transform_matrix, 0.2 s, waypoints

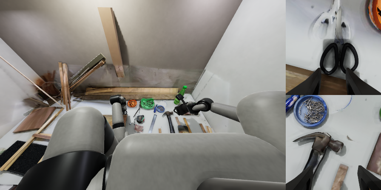R 432 -220 125, 46 21 -86, 43 -90 0, 56. L 472 255 66, 32 10 -94, 25 -97 -1, 31. Base. Camera 63 61 677, 70 0 -72, 0 -100 0
right matrix: 0.780 0.426 0.458 0.432 0.368 -0.905 0.215 -0.220 0.506 0.001 -0.863 0.125; gripper: 0.056
left matrix: 0.913 0.250 0.323 0.472 0.231 -0.968 0.098 0.255 0.337 -0.015 -0.941 0.066; gripper: 0.031
base: 0.000 0.000 0.000

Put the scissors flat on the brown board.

right gripper: 0.057
left matrix: 0.912 0.250 0.324 0.472 0.230 -0.968 0.098 0.256 0.338 -0.015 -0.941 0.066
base: 0.004 -0.001 0.000
